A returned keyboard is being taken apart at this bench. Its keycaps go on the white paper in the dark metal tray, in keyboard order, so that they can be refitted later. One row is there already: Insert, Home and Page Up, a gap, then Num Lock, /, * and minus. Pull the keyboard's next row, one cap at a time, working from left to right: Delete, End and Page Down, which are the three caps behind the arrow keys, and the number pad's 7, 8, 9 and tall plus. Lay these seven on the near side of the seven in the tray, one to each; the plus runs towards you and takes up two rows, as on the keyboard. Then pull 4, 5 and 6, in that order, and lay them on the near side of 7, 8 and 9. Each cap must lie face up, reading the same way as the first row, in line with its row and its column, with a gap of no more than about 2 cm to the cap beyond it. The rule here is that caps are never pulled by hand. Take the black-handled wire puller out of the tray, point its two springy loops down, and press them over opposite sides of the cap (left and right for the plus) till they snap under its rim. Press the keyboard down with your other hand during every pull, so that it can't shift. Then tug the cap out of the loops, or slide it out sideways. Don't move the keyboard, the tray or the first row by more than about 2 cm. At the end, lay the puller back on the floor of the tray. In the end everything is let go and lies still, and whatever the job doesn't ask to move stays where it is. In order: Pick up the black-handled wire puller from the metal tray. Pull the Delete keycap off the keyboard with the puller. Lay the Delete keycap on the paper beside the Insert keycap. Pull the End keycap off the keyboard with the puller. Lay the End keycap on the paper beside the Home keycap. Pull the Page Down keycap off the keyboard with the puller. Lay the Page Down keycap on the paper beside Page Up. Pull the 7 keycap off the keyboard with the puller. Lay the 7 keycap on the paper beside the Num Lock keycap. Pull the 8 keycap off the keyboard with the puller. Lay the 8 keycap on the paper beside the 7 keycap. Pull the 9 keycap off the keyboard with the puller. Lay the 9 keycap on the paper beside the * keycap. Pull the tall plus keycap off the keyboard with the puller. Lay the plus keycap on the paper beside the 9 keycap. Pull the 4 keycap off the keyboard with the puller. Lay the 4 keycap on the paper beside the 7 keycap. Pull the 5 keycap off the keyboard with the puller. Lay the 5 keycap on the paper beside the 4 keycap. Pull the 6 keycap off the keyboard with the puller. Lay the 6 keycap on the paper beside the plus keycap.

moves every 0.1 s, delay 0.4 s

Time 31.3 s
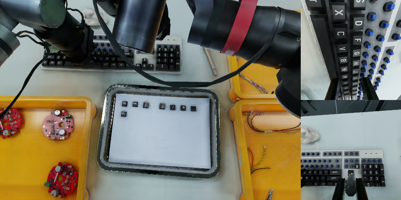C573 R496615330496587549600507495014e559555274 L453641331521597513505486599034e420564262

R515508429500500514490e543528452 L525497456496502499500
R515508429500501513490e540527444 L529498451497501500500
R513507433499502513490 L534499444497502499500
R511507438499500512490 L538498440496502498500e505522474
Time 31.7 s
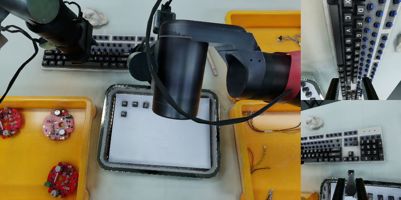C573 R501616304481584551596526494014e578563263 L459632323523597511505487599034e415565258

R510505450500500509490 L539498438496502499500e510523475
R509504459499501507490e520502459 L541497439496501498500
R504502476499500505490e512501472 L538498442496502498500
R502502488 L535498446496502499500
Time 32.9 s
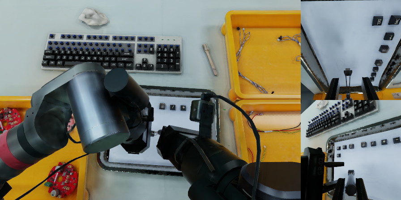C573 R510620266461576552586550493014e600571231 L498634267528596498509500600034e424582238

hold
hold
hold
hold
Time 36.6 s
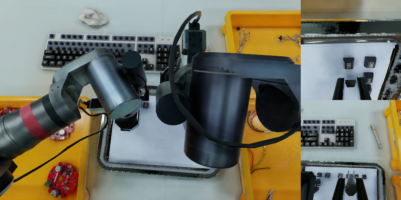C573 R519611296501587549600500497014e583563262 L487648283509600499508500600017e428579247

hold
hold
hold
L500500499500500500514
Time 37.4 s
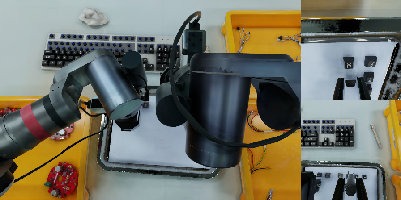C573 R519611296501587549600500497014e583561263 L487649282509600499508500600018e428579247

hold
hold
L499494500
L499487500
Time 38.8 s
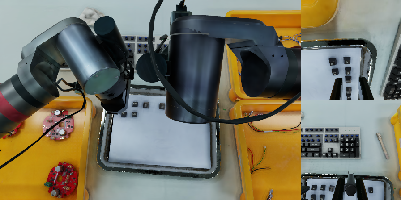C573 R512614314502588548600500497014e574557270 L476637298513599503508495600023e421573252

R486510528 L469502544503498497500
R491510515 L475506538503498497500
R495509505 L485510523502499498500
R498506501 L493511512
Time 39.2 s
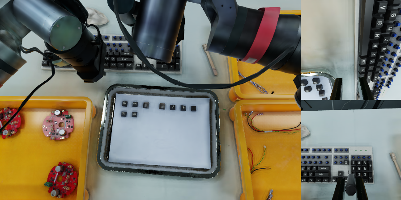C573 R502617335501587548600500497014e560554275 L460636320519598509506490599023e418567257

R499503500 L500509504
R499502499 L501506502
R499501499 L501503501
hold
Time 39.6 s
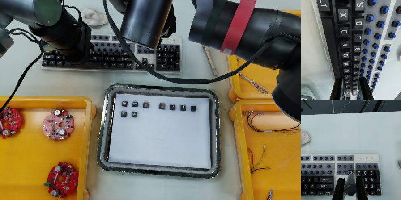C573 R500620339501587549600500497014e554553275 L452640330521597513505486599023e420564262

hold
hold
hold
hold
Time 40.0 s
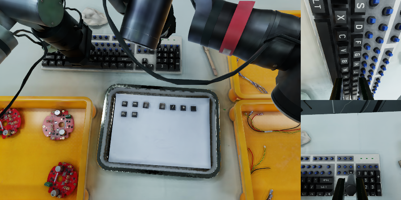C573 R500620339501587549600500497014e554554275 L452642330521597512505486599023e421564262

hold
R500501499 L501501500500500500511
R500501498 L501502500500500500511
R500502498 L500504500500500500507
R500504499 L500505500
R500507499 L500504500
R500510499 L500503500
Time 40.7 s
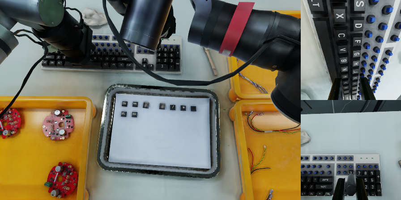C573 R500621339501587549600500497014e554554275 L453642331521597513505486599029e421564262

R500510500 L500503499
R500510500 L499503498
R500508500 L499503498
R501508499 L499503498
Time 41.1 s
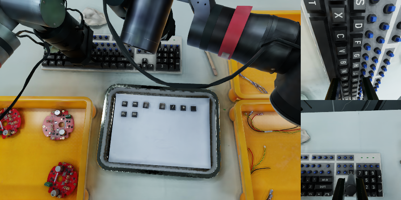C573 R499623338501587549600500497014e554555275 L453643331521597513505486599033e422564263

R501504499 L499503498
R501502499 L499503498
R501502499 L499503498
L499503498
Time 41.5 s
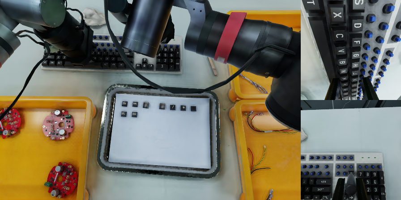C573 R499626339501587549600500497014e552556274 L453643331521597513505486599033e422564263

R501496499 L499503498
R501491499 L499503498
R500482500 L499503498
R499474502 L499503498
R500474495501501502490 L499502498
R501477486501501504490 L499502498
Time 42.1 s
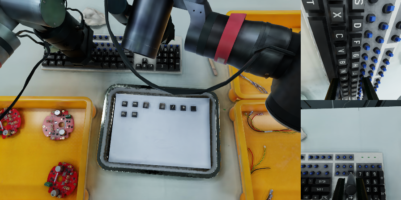C573 R500626338502588548600500497014e553555274 L453643331521597513505486599033e422564263

R503488471500501507490 L499491498
R506496459500501509490 L499480498
R508503446501500510490 L503474495
R509505438501501512490 L507473489500500499500
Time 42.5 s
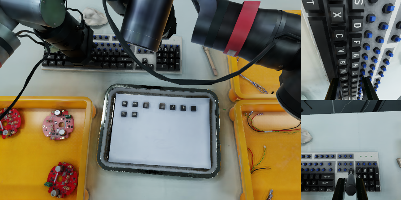C573 R500616335500587549600502496014e559555274 L453643331521597513505486599033e421564262

R510508431500501513490 L515484475498501499500
R511507429500501514490 L521492465
R510507429500500514490e538525448 L529498453497501499500
R509506431500500513490e534522442 L532498447496501499500
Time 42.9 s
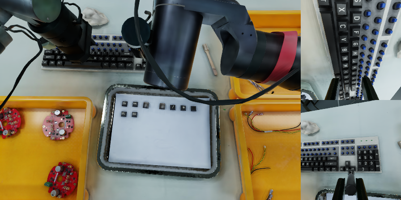C573 R502616314487586550598518494014e574561267 L455634328522597512505487599033e418564260

R509506437499501512490 L536497442496502499500
R508506444500501511490 L540497439496503498500e508522475
R507505458500501508490 L540497439496502498500e512522475
R505504468499500505490 L540497441496501498500
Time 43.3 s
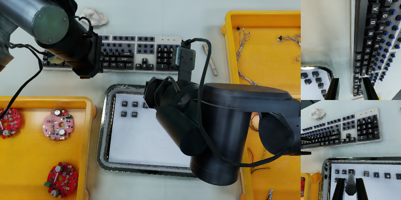C573 R506618285470580552592538494014e589569249 L467631310523597508504491599033e415569253

R503500485 L536497446497502499500
R501500495e502501491 L533498450497502499500
Re500502494 L528504460498501499500
L524510468498501499500
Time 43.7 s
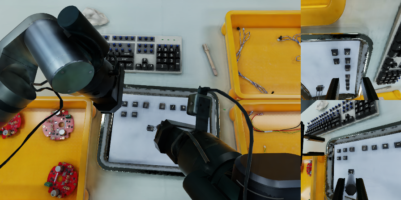C573 R509620268462576552587549493014e598571234 L482630288526597503506495600033e417575245

L516516481
L511519491e504502498
L505516497e501500501
L502511500
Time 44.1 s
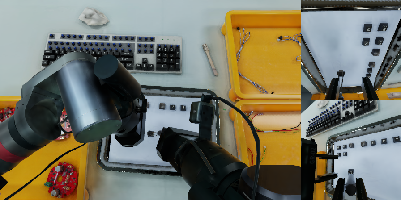C573 R509620266461576552587549493014e599572230 L496631268527596498508499600033e423581239

L500505502
hold
hold
hold
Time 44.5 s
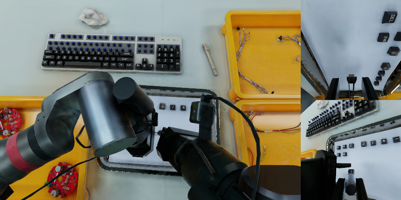C573 R509620266461576552587550493014e599572230 L499638266527596498508500600033e425582237

L500500501500500500466
L500500501500500500466
L500500500500500500481
L500500500500500500484
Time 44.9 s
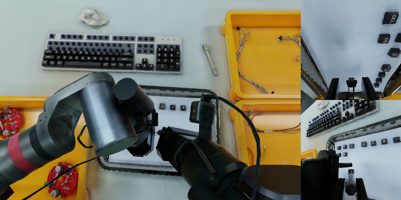C573 R509620266461576552587550493014e599572230 L500638266527596498508500600033e425582237

L500500500500500500484
L500500500500500500484
hold
hold
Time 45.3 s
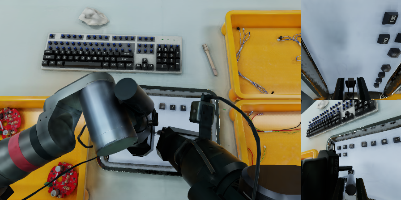C573 R509620266461576552586550493014e600571230 L499638266527596498509500600016e425582237

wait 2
R502498500 L499502500
R503495499 L498504500
R506491499 L495508500
R507488500 L491512500
R509491505500500498490 L493509501
R511493510500500495490 L494507502
R516493526500499488490 L496504511500500504490
R520494538499499482490 L496502519500500508490
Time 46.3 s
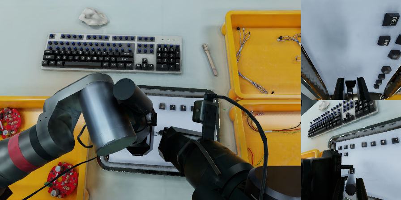C573 R511616265460576552586550493014e601570231 L499641266528596498509500600016e425582237

R522492549500499479490 L499499526501500509490
R524492551500498477490e479492540 L498500528501500509490
R522492547500499479490e481491534 L498503525501500508490
R518494540499500483490 L499506520501500507490
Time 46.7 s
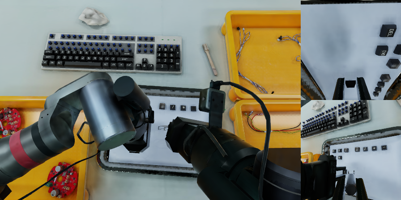C573 R516615272470581550592538494014e600568238 L496643269523597498509500600016e426582239

R511496525500500489490 L499509511501500504490
R505497512501500495490 L500511503
R502500503 L499511500
R502501501e502492507 L499510499
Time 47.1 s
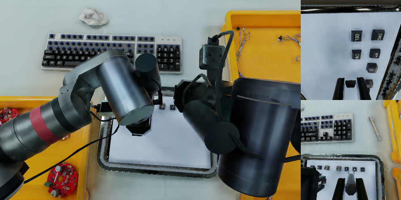C573 R526612291496588548600507496014e593565253 L496644280511599499508500600016e432580247

R502501501e502492507 L499505499
R502500502 L500502498
hold
R502501500
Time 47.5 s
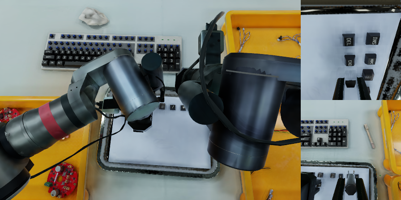C573 R527611295501587548600500497014e590562257 L496648282509600500508500600016e435580248

hold
hold
L499501499500500501514
L499500499500500501506
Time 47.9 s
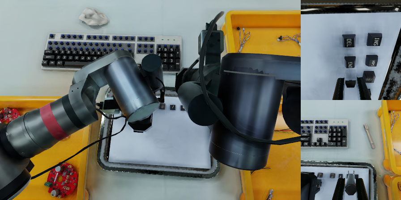C573 R528611296502587549600500497014e591561259 L496648282509600499509500600016e435580248

L500500500
hold
hold
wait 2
L500494500
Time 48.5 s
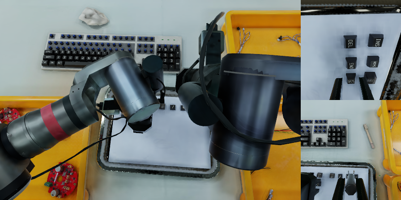C573 R528611295502587549600500497014e591561259 L496649281508600499509500600022e435580248

L500487500
R499500502 L498479503
R498500504 L496475505
R490502518e491491514 L488480515501499498500
R483503531e484490520 L480487524502499497500
R478502544 L468492537503499498500e474485511
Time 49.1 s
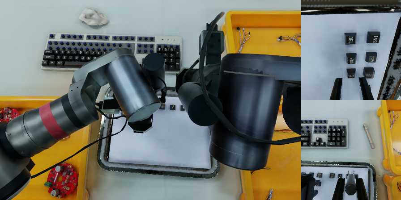C573 R528611296502587549600500497014e590560259 L496645281508600499509500600022e435579249

R473504549 L463494544504499497500e474483512
R471503554 L455495551504498497500
R471504555 L454496552504498497500
R474506550 L454495554504497497500
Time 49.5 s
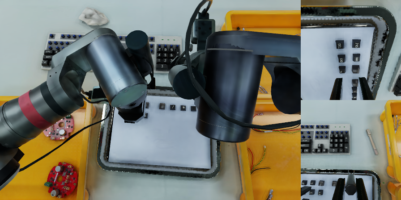C573 R522613307502588548600499497014e584558265 L488638290512599501509498600022e428575252

R476508544 L455495552504498496500
R483510528 L459499547504498496500
R489510516e481504499 L463504541503498497500
R495509506e490506497 L474508529502498498500
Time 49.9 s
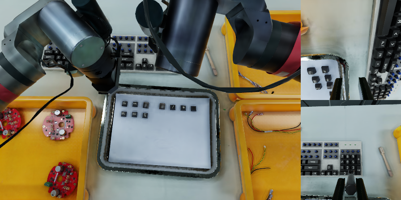C573 R511616330502587549600499497014e570556272 L470636311517598507507492599022e420569256

R498507501 L482510521
R499504500 L493512510
R499502499 L499510503
R498501499 L502506500
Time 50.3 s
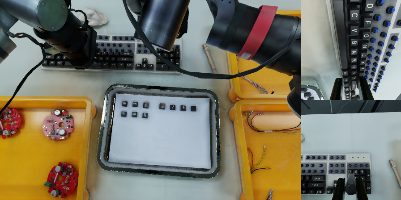C573 R507619338502587549600499497014e561556274 L456637327521597512505487599022e418564260

R498501499 L500503500
hold
hold
hold
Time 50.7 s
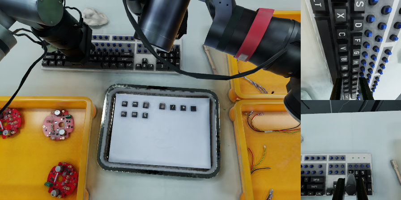C573 R507620338502587549600500496014e560556273 L453641331521597512504487599022e421564263

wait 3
R500501501499500500490 L500501500500500500512
R500503502498500500490 L500502500500500500512
R500505502498500501490 L500503500500500500507
R499506501 L500504500
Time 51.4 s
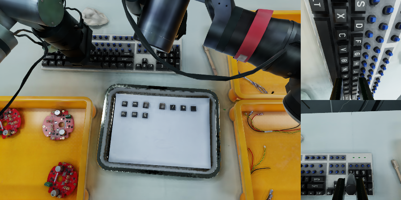C573 R506621338502587549600500497014e560557273 L453642331521597512504487599022e421564263

R500508500 L500504500
R500510500 L500503500
R501510500 L500503500
R501509499 L500503499
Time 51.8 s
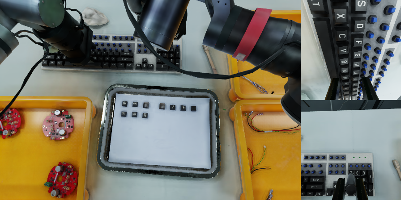C573 R506623339501588547600500497014e559557273 L453643331521597512504486599033e421564263

R501507499 L500503498
R500503499 L499503498
L499503498
L499503498
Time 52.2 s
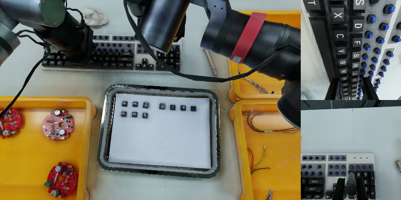C573 R506626339501588547600501497014e558558273 L453643331521597513504486599034e422564263

R501498499 L499503498
R501495499 L499503498
R500486500 L499503498
R500478501 L499503498
R499474498500501501490 L499503498
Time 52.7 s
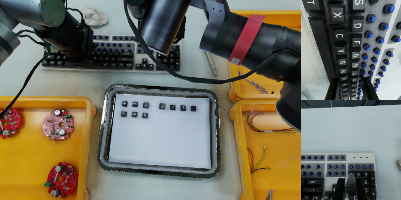C573 R506626339501588547600500497014e558558273 L453643331521597513504486599034e422564263

R500475493500501502490 L499503498
R500483478500500505490 L499495498
R502492465501500508490 L499487498
R504502449500501510490 L501477496
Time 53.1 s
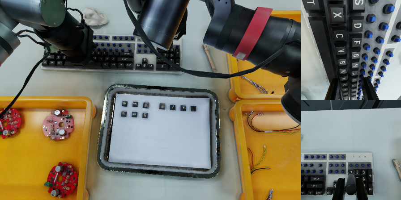C573 R507619338502589546600500496014e561557273 L453643331521597513504486599034e422564263

R504505442500501512490 L503472493
R504507434500501513490e536530458 L511480480499501499500
R504508429500501514490e534531449 L518489470
R503507428500501514490 L526497457497501499500
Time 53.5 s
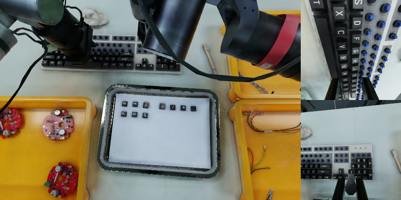C573 R507615324492588547599511495014e572560268 L454638330521597512504487599034e419564262

R504507429500501513490 L530498450496501499500
R504507434500500513490 L535499443496502499500
R504507440500500512490e525508440 L538498440496502499500e505522475
R503506452499501508490e517505449 L540498438496502498500e510523475
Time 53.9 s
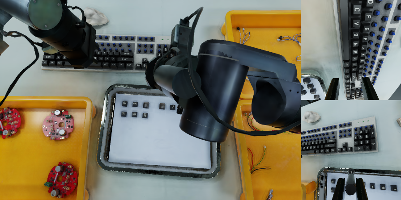C573 R508617296476584549595531494014e586570250 L462631319523597511504488599034e415566256

R502505461499501506490 L541498439496502497500
R501502480500500504490 L537498442496502498500
R502502490 L535498446496502499500
L530502455497501499500
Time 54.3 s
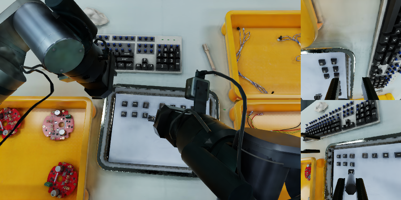C573 R509619272462578550588547493014e596573231 L478630295525597505506493600034e416573248

L527507462497501499500
L519514475
L514518486
L507519494
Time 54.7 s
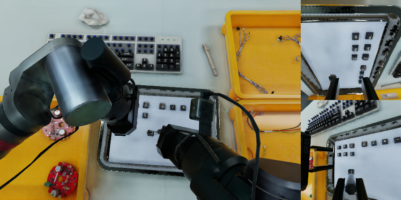C573 R509620266460577550586550493014e599573223 L491629276527596500508498600034e420578242

L504516496e501501499
L501509499e499499501
L499503500
hold
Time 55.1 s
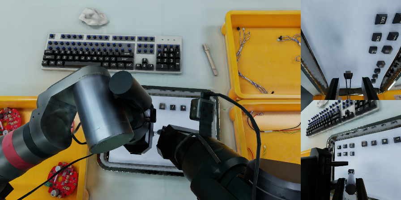C573 R509620266460577550586550493014e599573223 L499636267527596498508500600034e425582238

hold
hold
L499500500500500500466
L499500500500500500466
